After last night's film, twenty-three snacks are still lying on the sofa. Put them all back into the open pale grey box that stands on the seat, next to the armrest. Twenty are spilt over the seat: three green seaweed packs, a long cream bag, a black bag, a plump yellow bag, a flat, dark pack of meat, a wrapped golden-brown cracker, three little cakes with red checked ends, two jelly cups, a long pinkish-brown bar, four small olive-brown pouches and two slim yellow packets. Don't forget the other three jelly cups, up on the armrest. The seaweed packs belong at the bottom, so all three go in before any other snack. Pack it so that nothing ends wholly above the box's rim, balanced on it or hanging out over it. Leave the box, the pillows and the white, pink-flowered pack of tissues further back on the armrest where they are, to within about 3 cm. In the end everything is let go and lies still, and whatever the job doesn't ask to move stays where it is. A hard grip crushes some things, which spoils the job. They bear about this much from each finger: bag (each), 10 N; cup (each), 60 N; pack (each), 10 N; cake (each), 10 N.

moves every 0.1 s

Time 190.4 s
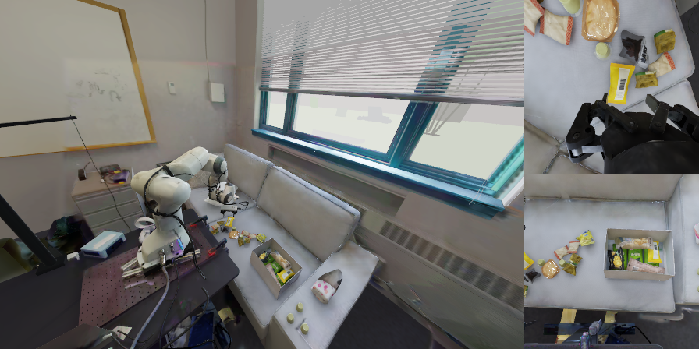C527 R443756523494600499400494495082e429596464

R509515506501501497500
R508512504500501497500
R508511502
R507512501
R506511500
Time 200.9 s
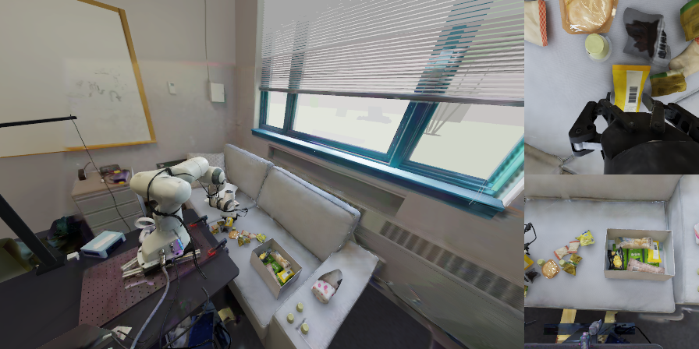C527 R444773523498600500400498506070e425614462

R500500500500500500496
R500501500500500500490
R500501500500500500490
hold
hold
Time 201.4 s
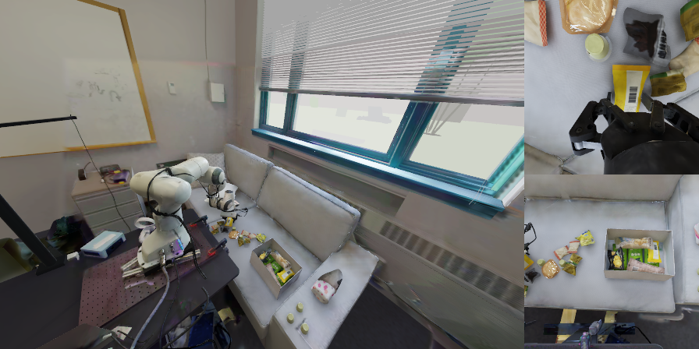C527 R444773523498600500400498506068e425614462

hold
R500501500500500500510
R500501500500500500510
R500501500500500500496
R500501500500500500490
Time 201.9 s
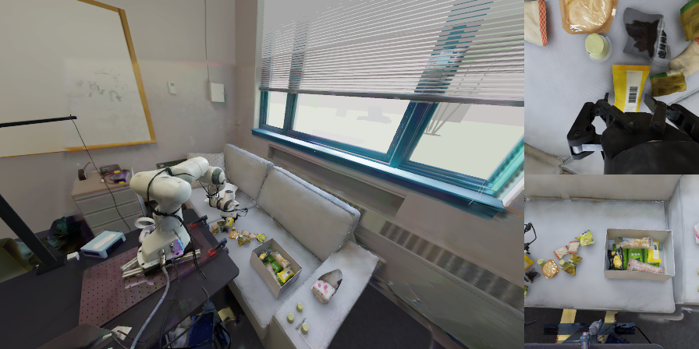C527 R444773523498600500400498506077e425614462

R500501500500500500490
hold
hold
hold
R500500500500500500510
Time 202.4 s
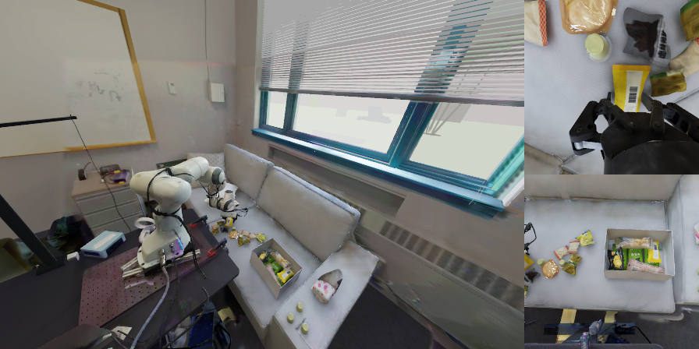C527 R444773523498600500400498506067e425614462

R500500500500500500510
R500500500500500500496
R500501500500500500490
R500501500500500500491
hold
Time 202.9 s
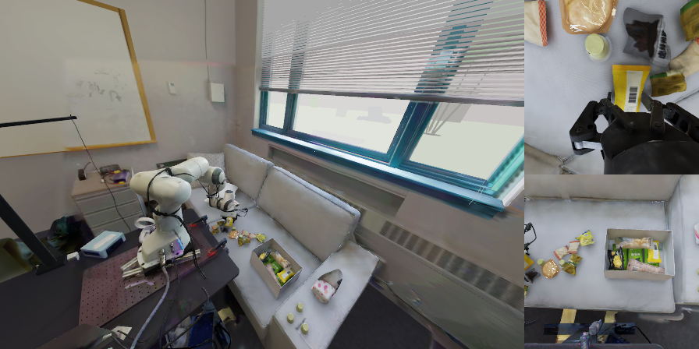C527 R444773523498600500400498506066e425614462

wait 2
R500500501500500500508
R501500501500500500508
R501500501500500500496
R501500501500500500491
R501500501500500500494
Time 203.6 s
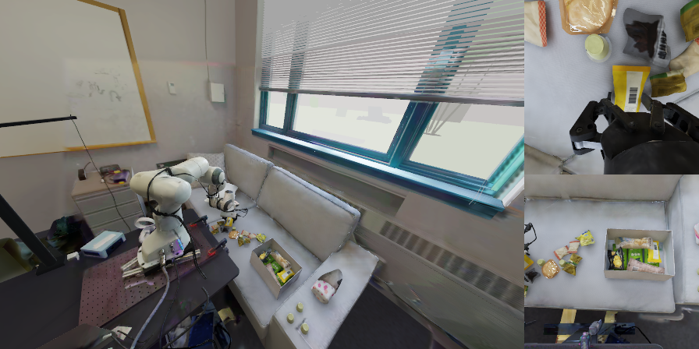C527 R444773523498600500400498506066e425615462

hold
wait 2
R500500501500500500508
R500500501500500500508
R500500501500500500496
R500500500500500500491
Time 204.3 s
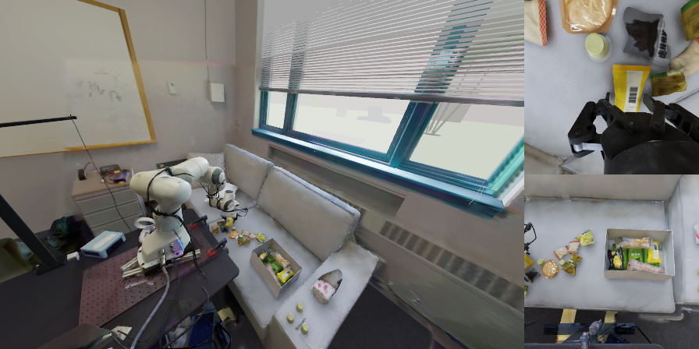C527 R445773523498600500400498506069e425615462

R500500500500500500494
hold
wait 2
R500501499500500500508
R500501499500500500508
R500501499500500500496
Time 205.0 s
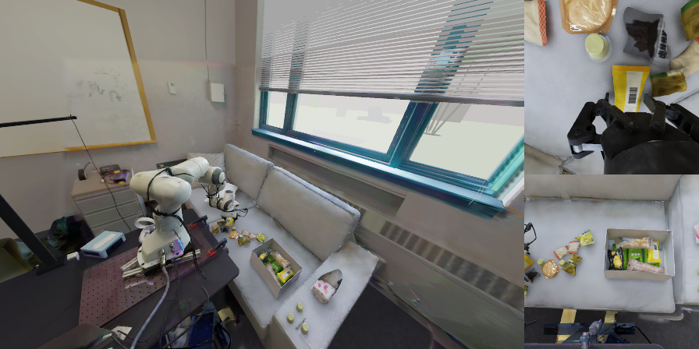C527 R444773523498600500400498506075e425615462

R500500500500500500491
R500499501500500500494
hold
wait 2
R500499500500500500508
R500499500500500500508
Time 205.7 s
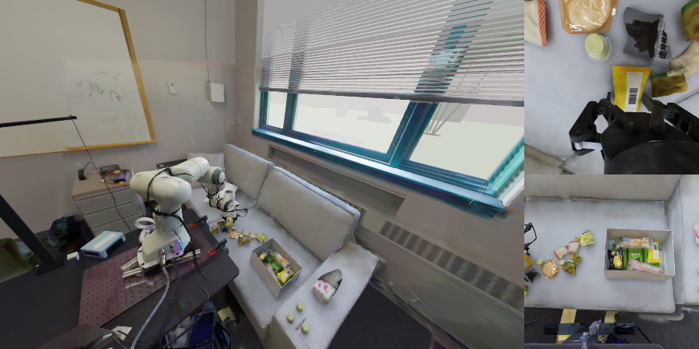C527 R444773523498600500400498506071e425615462

R500499500500500500496
R500499500500500500491
R500499500500500500494
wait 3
R500492500
R500485500
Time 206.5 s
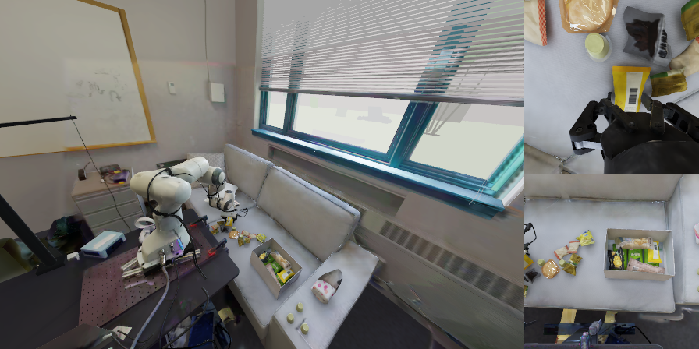C527 R445773523498600500400498506066e425614462

R500471499
R500459498
R500443495500504500500
R500431493500508500500
R506419484499516500500
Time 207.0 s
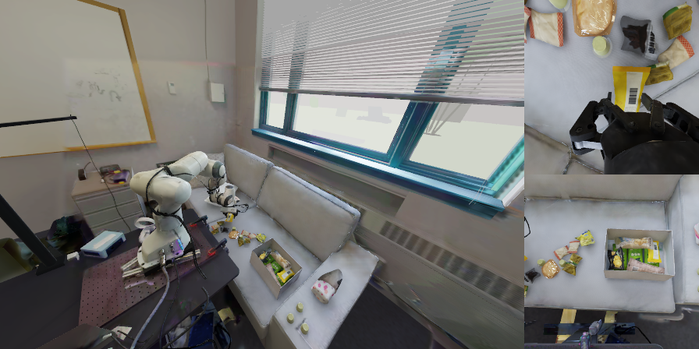C527 R446760525498600501401498510066e426601464

R511411474499521500500
R524415457499526500500
R533421443499529499500
R543440429499533500500
R549456421499535500500
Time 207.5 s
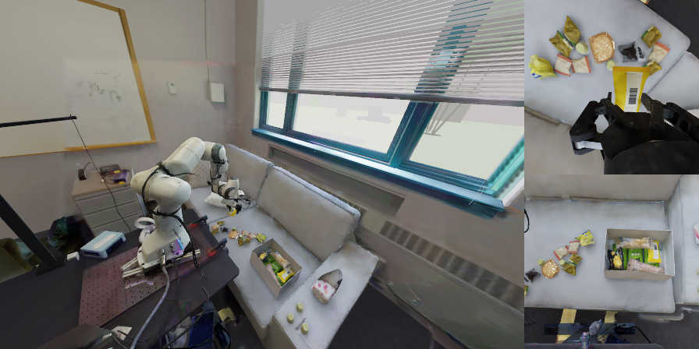C527 R458736513498600500410498543066e430576461

R552473419500538500500
R553483420500539499500
R553489424500541499500
R552491428501542499500
R552491432501543499500
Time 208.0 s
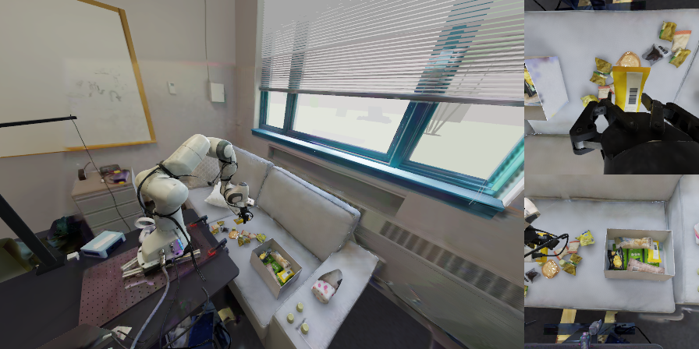C527 R480733484498600499443500582066e444568452

R552491434501543499500
R551491436502543499500
R552491436502543499500
R553492436502543498500
R553492436501543498500
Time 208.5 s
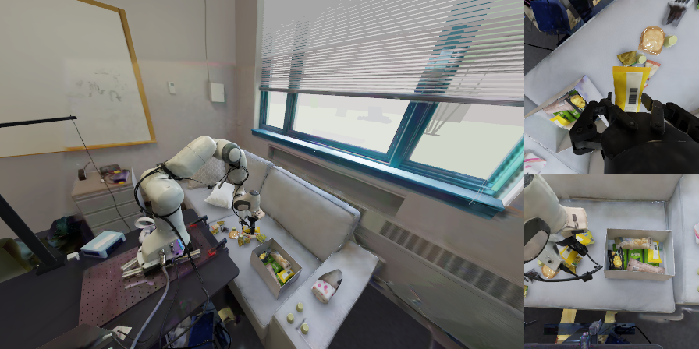C527 R500732458499600500495500600066e458567441

R555493436501542499500
R556494437501542499500e528499466
R557495438502540500500
R557497438502539500500
R558499437502536500500
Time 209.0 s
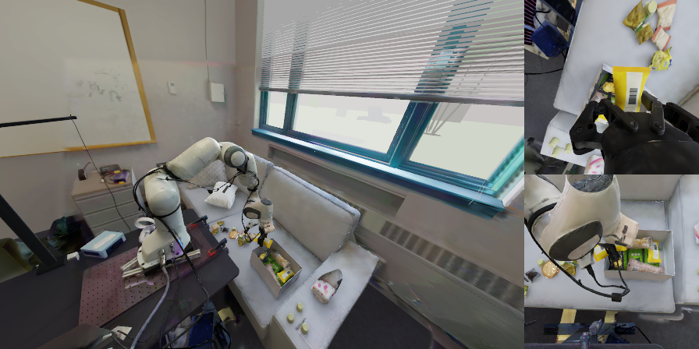C527 R522730432501600500546500589066e468568429

R559502438502534500500
R557505440501531500500
R556508442501528500500
R549520450501522500500
R544532457501518500500
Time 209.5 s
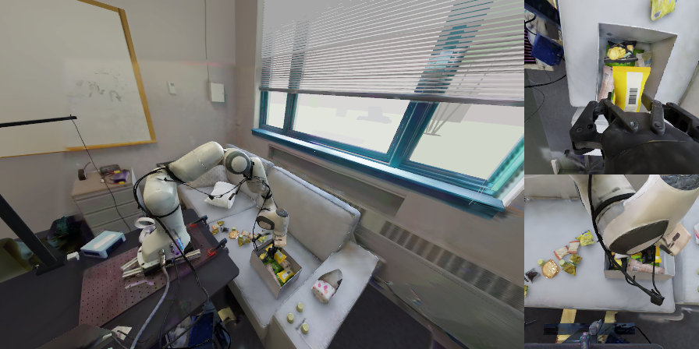C527 R541729408501600501574499567066e475573419

R530547472501511500500
R520557484500507500500
R511559494500503500500
R507557501
R506549503
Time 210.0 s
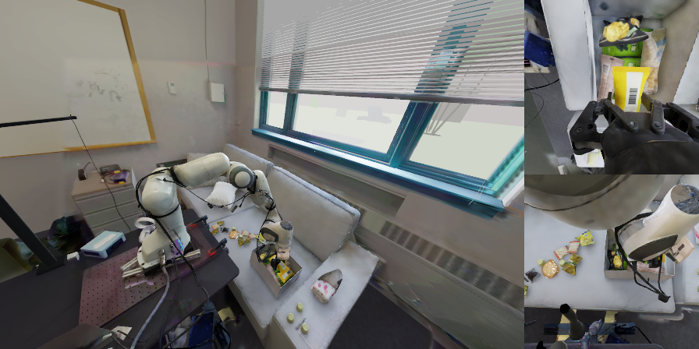C527 R545745402499600500579500562066e479588416

R507541502
R508531501
R508524500502502498500
R508515500502502498500
R507510500502502498500
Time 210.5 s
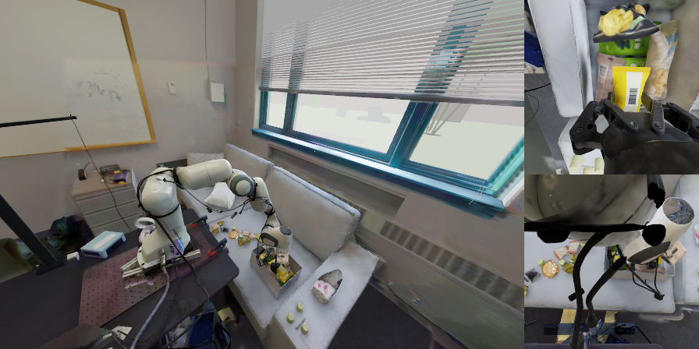C527 R546754403500600500578500562066e479598415

R506506500
R504505500
R503505500
R502505499
R502504499
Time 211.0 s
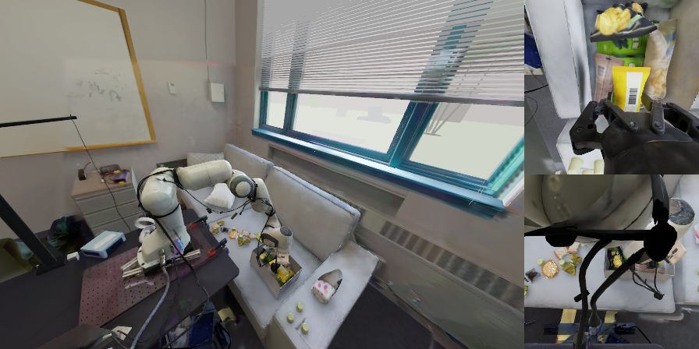C527 R547755403500600501579499561066e479599414

R502503498
R502502499
hold
hold
hold
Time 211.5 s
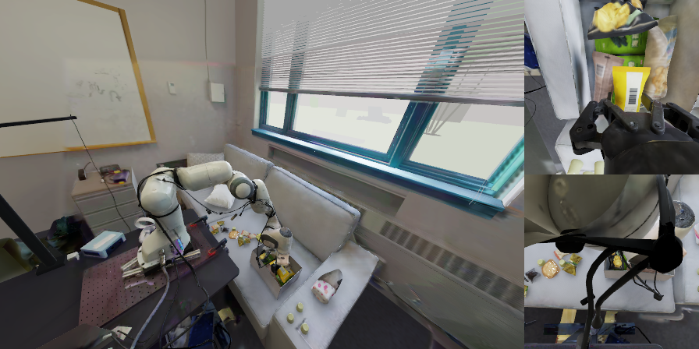C527 R547756403501600502580498560066e480600413

hold
R499499500500499501508
R499499500499499501508
R499492500499499501506
R499485499
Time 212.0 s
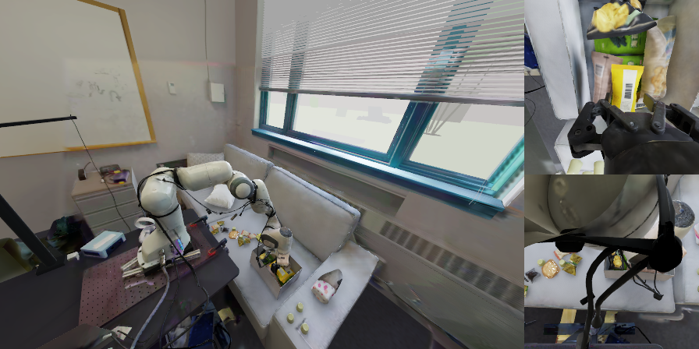C527 R548756403502600502580498560074e480599413

R498471499
R498458498
R491442503499495502509
R485431508499490503509
R474433520498479504507
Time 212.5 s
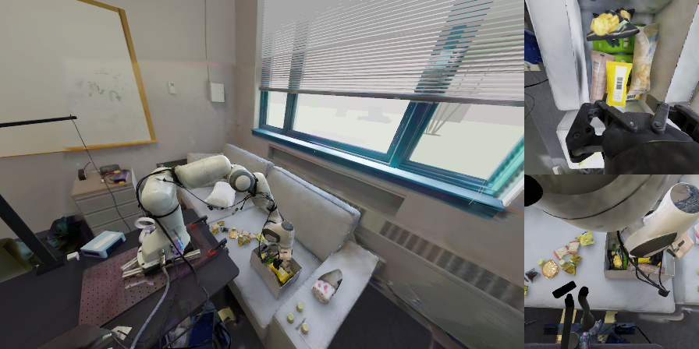C527 R551743405504600502576496564083e479589415

R464439528497469506500
R458451533496463507500
R455461533496460507500
R456468531496458507500
R459471529497458508500
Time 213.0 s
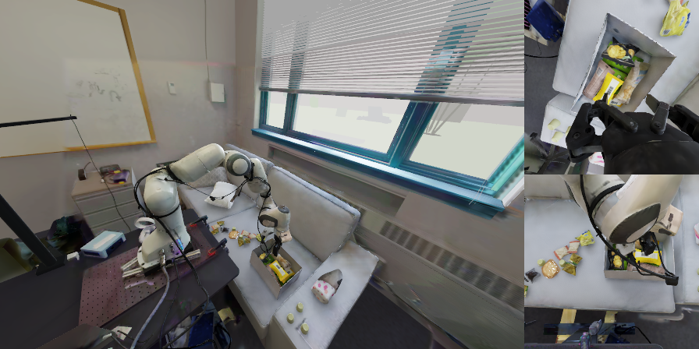C527 R543730420500600499540501592082e474574422

R462472528497458508500
R464471528498458508500
R463470530498458508500
R462468532499458508500
R463469531499463508500
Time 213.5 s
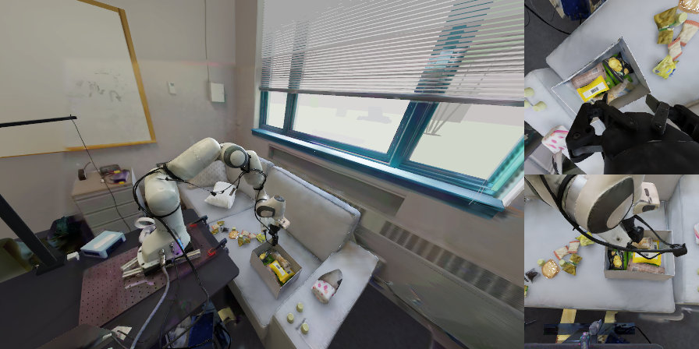C527 R534723434496600495489504599082e469566426

R465471528499469507500
R470475519499478506500
R475479511499484505500
R480484502498490504500
R484488496498494504500
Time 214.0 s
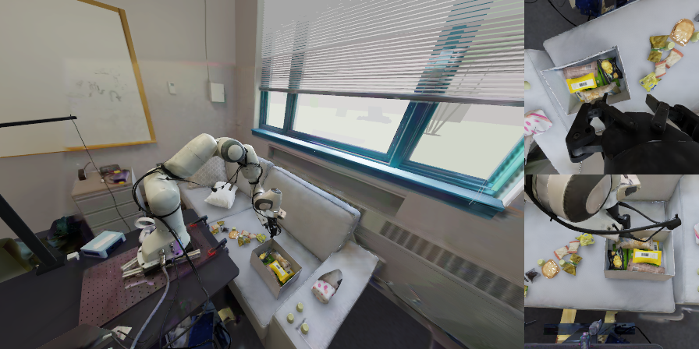C527 R529718443494600495466503594082e465561429

R487491493498496503500
R488492492498497503500
R489492493498498503500
R490491493499498503500
R492491494
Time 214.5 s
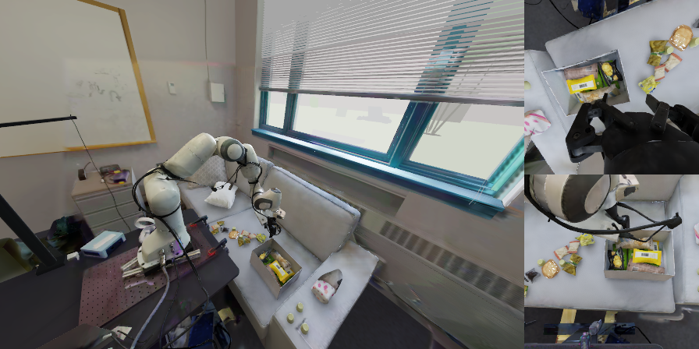C527 R527717442493600494464503593082e464560429

R494493495
R497495496
R499498497
hold
R501502500
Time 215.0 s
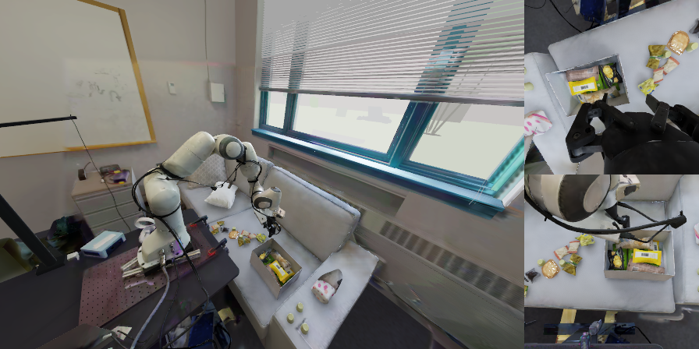C527 R525714441491599493463503593082e463557428

R502503501
R502503501
R502503501
R502503501
R502503501
R502503502
R502503502
R502503502
R502502502
R502502502
R501502501
R501501501
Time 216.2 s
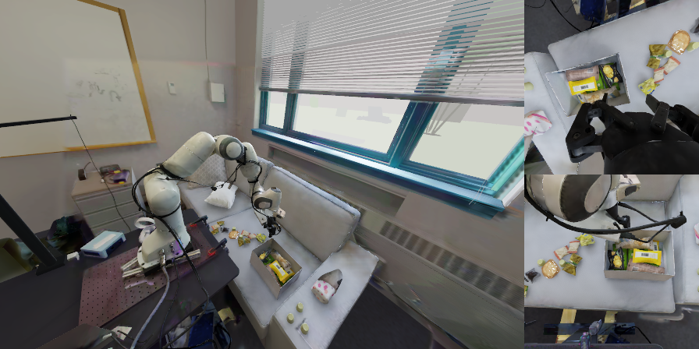C527 R526715441491599493463503593082e464558428

hold
hold
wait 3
R497505508500497500500
R496511515501494500500
R493522529503485500500
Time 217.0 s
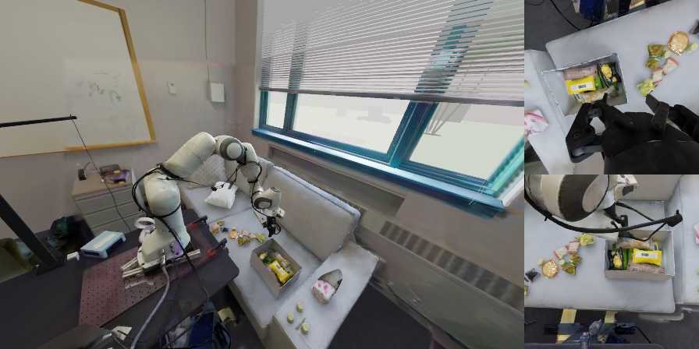C527 R525716444491599494460502591082e464559428

R492532540504477500500
R493540548506468500500
R494545551507463499500
R495548553508460499500
R496550553509458498500
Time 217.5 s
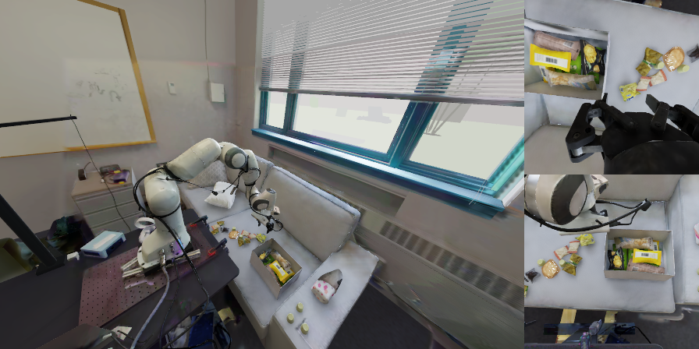C527 R519729462491600497426495567082e467570431

R498554549508461498500
R498558544508465498500
R501557533505477498500
R502555524504486497500
R505545515502493497500
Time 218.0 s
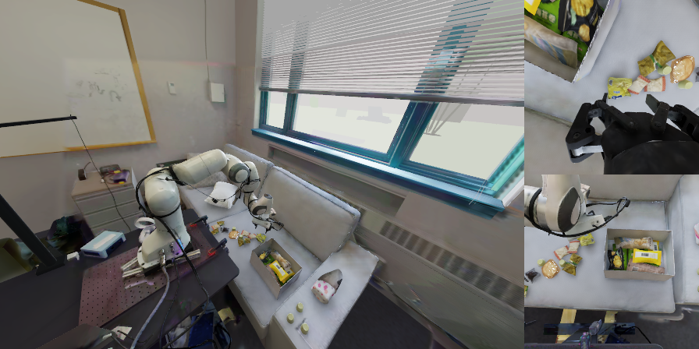C527 R516747474490600501408491538082e470588433

R505535511502496497500
R506522508501498497500
R506512507501498497500
R505505506501498498500
R503502505
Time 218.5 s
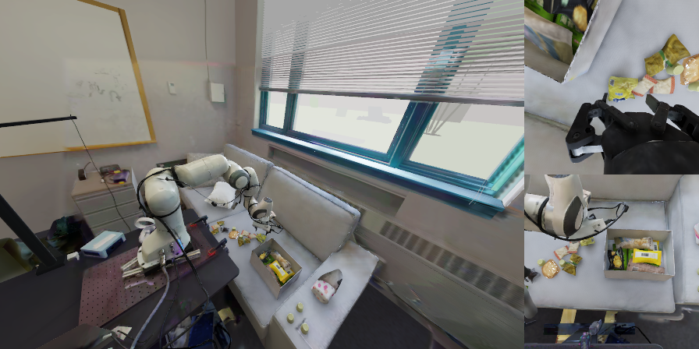C527 R517754476491600502407491536082e470596433

R502501504
R500502503
R500502502
R500502501
hold
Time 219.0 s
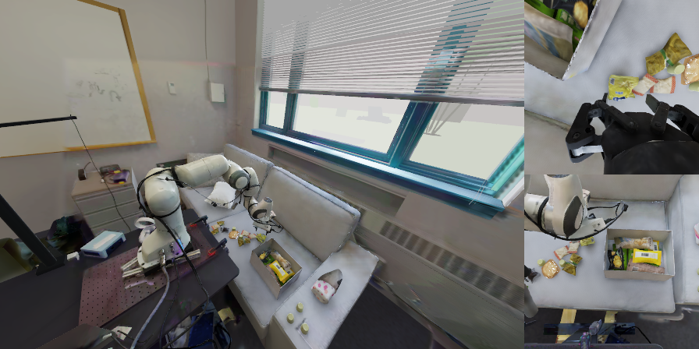C527 R517754476492600502407491535082e470597433

hold
hold
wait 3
R501503499
R502505498500500501500
R502506498
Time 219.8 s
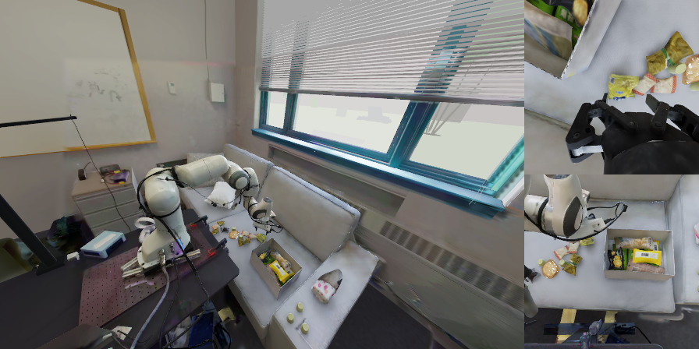C527 R518755477492600503407492535082e469597433

R503508498500500502500
R503509497501501503500
R503509497501501504500
R501509497501501504500
R499509499501501504500
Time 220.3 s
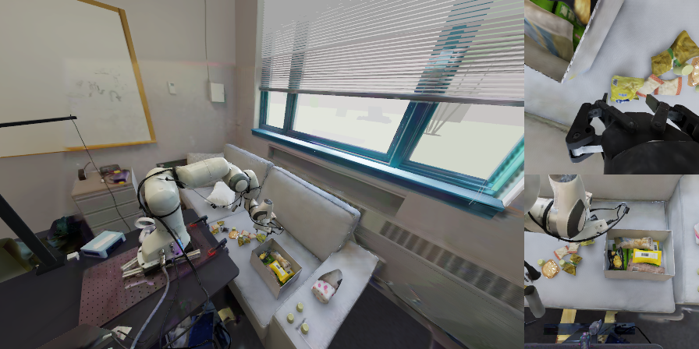C527 R519758476492600503407492535082e470600433

R497510501501500503500
R496510502500500503500
R496509502500500503500
R497509502500501503500
R497509502500501503500
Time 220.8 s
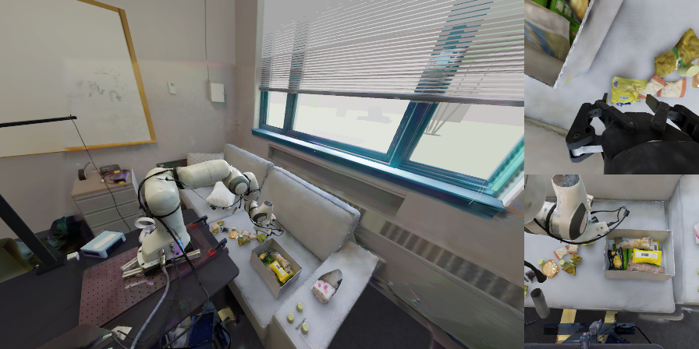C527 R519761476492600503407491535082e470604432

R496510502500501503500
R496510502500500503500
R496510503
R496510503
R496510503
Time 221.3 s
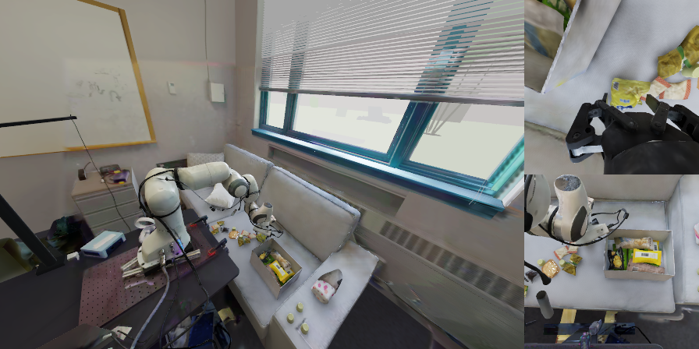C527 R519765476492600504407491535082e469608432

R496510502
R496510502
R496509502
R496509502
R496509503
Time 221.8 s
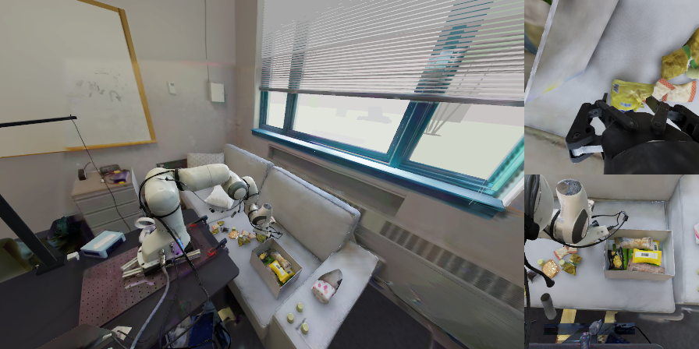C527 R518768476492600504407491535082e468612432

R497507502
R497507502
R497507502
R497507502
R496507502
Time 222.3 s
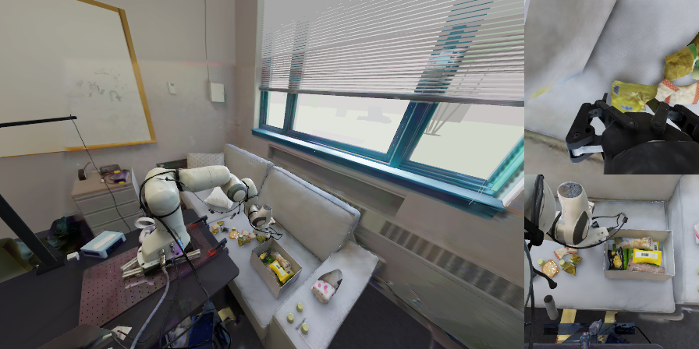C527 R518771476492600504407491535082e468615431

R496505502
R497503502
R497501502
R498500501
R497500501
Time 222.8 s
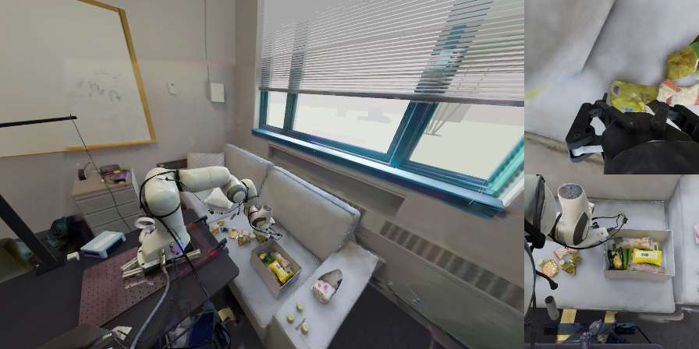C527 R518772476491600504407491534082e467616431

R497500501
R497500501
hold
hold
hold
